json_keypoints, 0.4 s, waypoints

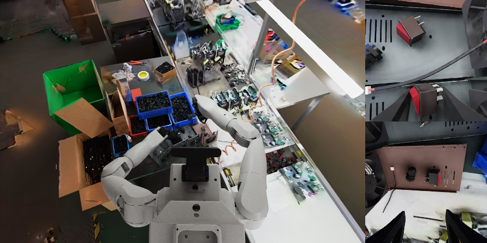R 708 -75 143, -11 -20 -97, 91 38 -18, 49. L 595 87 31, 13 -59 -80, -89 -42 17, 39. Camera -175 23 1475, 55 3 -84, 3 -100 -2
{"right": {"points": [721.1, -51.9, 260.2, 676.6, -88.4, 149.5, 739.1, -62.1, 137.1]}, "left": {"points": [578.9, 157.8, 126.2, 568.5, 74.5, 35.6, 620.7, 99.2, 25.8]}}

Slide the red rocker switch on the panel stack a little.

{"right": {"points": [721.1, -51.8, 260.2, 676.0, -88.6, 149.5, 739.7, -61.9, 137.0]}, "left": {"points": [579.1, 160.4, 131.6, 586.1, 85.1, 37.9, 603.9, 93.5, 34.6]}}
